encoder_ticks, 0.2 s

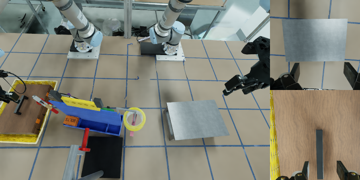R joints 55 -70 93 -114 -89 -213, 575 -608 153, -1 1 -100, 3 100 1, 51. L joints -74 -110 -57 -103 90 191, 640 413 412, 0 0 -100, -8 100 0, 76. Camera 860 13 813, -48 5 -87, 1 100 5
2678,1254,3107,749,1031,-379,51,1201,801,1402,879,3071,4221,76

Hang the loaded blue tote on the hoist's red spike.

2678,1249,3098,760,1031,-379,50,1201,801,1402,879,3071,4221,76
